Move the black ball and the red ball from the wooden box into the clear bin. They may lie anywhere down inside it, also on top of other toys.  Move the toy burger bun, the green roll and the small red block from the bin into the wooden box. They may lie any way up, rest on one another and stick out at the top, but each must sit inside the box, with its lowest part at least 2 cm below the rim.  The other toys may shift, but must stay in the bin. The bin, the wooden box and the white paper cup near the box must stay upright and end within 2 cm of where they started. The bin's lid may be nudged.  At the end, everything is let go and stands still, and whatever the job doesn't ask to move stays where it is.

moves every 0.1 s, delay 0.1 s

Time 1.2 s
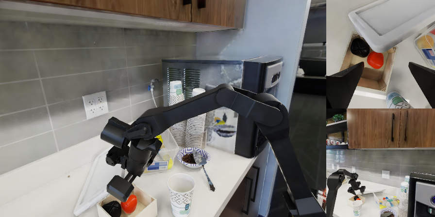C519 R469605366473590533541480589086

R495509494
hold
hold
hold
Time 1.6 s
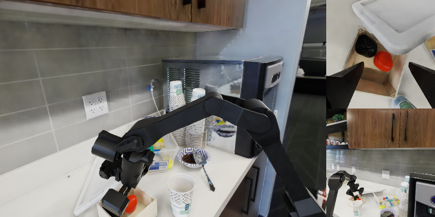C519 R467609364476591533539478589086

hold
R500506502501501499494
R499511502501502498494
R499514502501502497488
R499514502501502498488
R499513501501501498488
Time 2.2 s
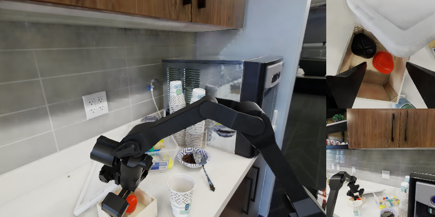C519 R467613364479591535541475588069

R500514502501501499500
R500511501
R499509500
R500507501
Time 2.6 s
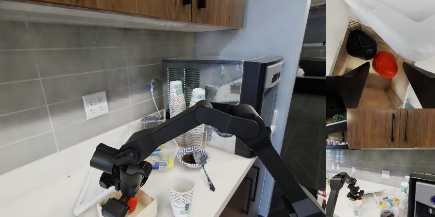C519 R467618365481591536541474587064

R500507500
R500503500500500499494
R500501500500500499494
R500500500500500500488
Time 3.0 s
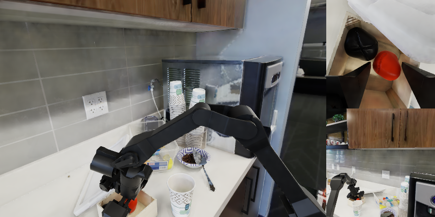C519 R467620365481591536541474587058

R500500500500500500488
R500501500500500500488
R500500500500500500488
R501500501500501500488
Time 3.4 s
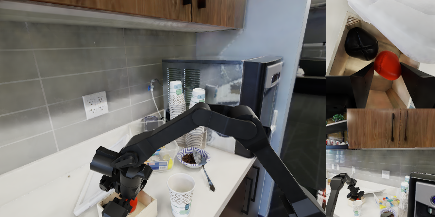C519 R467620365481591536541474587044

R500500500500500500488
R499499500500500500488
R500500500500500500488
R500500500500500500488
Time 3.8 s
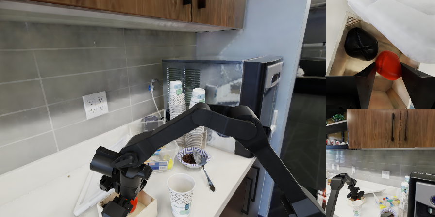C519 R467620365482591536541474587038

R500500500500500500494
R500500500500500500494
R500496500500500500494
R500492499500500500504
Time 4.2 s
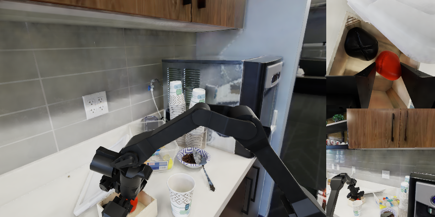C519 R467620365482591536541474587038

R500486499
R502482499
R506477498500499504500
R509474499501498507500
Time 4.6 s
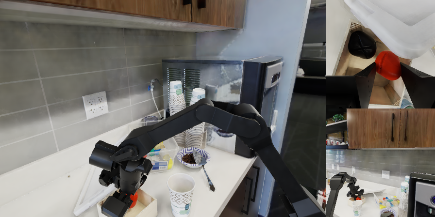C519 R468614365481591536542474587038

R513471499501496511500
R515469499501495513500
R515467500501495515500
R515466501501495515500
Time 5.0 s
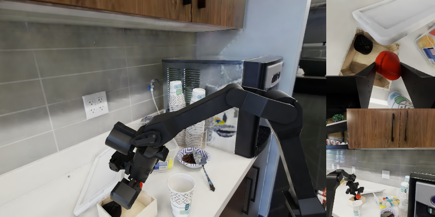C519 R473602364465587536541480589038

R514464501501495516500
R514463500501495516500
R508478499501497510500
R502492499500498503500
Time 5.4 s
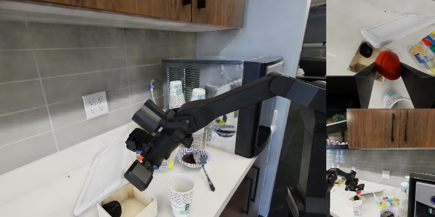C519 R478588365446577534538487591038

hold
hold
hold
hold
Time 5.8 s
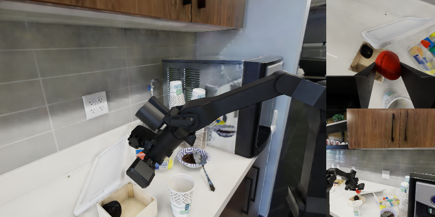C519 R478587365445576534538487592038

hold
R497500503500500501500
R489497511500501503500
R478494523501502505500
R467491536501501508500
R461490550502501511500
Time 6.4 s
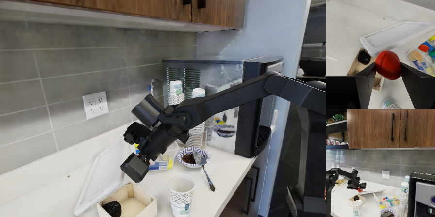C519 R472586371441573535540489591038

R458489563503502513500
R459491573504502513500
R464492583506502514500
R473496591508501514500
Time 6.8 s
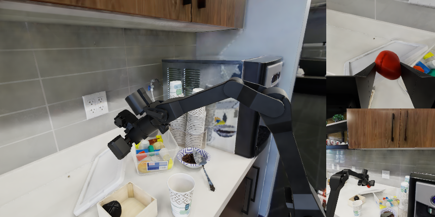C519 R454583402429558540544492589038

R483499595510502514500
R493502594512502513500
R504504591512502512500
R514507584513502510500
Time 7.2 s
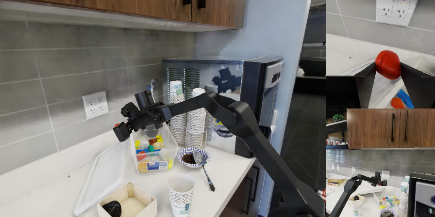C519 R450585435422540548548489587038

R521508574513502509500
R524509562512501507500
R522508548510501505500
R518505534508501504500
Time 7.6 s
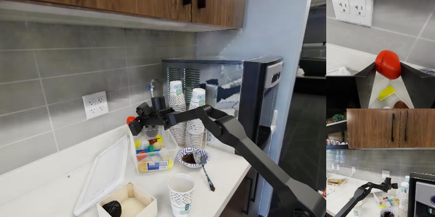C519 R458589464420522555552481583038

R511503519505500502500
R505502507
hold
hold
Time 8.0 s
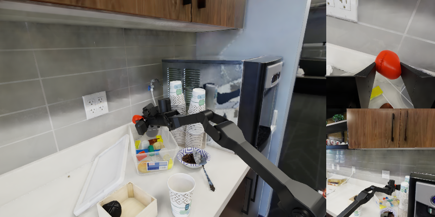C519 R463590471419517557553477582038

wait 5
R500506499499502498500
R501511499498503495500
R501514499497503494500
R502515499497503494500
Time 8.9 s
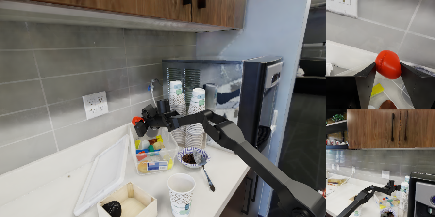C519 R462594470422523558553476581038

R501514499498503494500
R501514498497503494500
R500514498498502494500
R501515499498502495500
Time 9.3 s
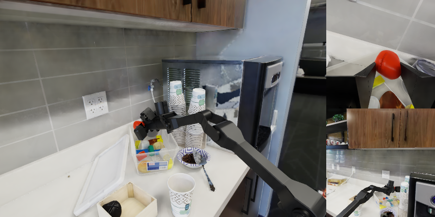C519 R463599470426530560554475580038

R501514500498503495500
R501514500498503496500
R500514500499502497500
R500514501499501497500
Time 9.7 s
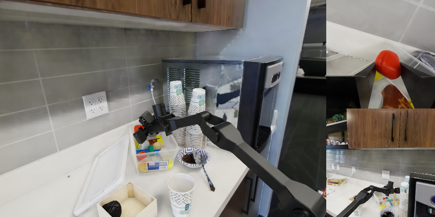C519 R463604469430536561555473579038

R500514501
R500513501499501498500
R499511501
R498510501
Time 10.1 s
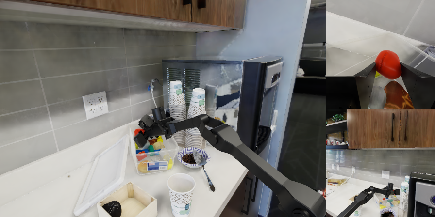C519 R463610469431539561555473579038

R499510501
R499508501
R499503501501500500525
R500500500500500500525
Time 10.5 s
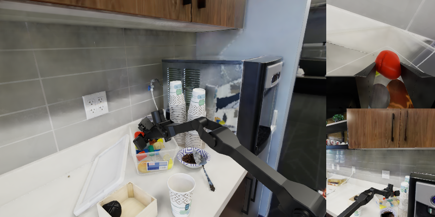C519 R463613470432539561555473579043

R500498501500500500515
R500500500
hold
hold
